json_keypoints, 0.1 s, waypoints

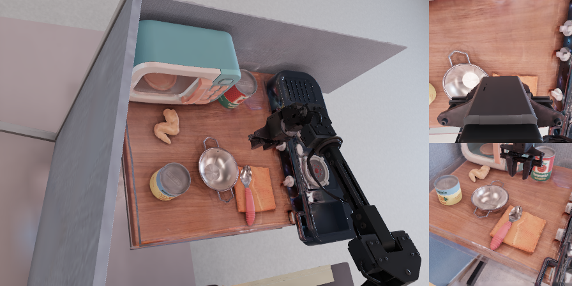R 363 -8 106, -1 -3 -100, -2 -100 3, 27. Camera 136 502 742, 29 -51 -81, -14 -86 49
{"arm": {"points": [364.1, -3.7, 226.1, 363.4, 15.9, 105.4, 362.7, -30.9, 106.9]}}

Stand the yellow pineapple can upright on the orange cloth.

{"arm": {"points": [332.5, 74.2, 227.5, 331.2, 93.4, 106.8, 332.0, 47.3, 108.3]}}
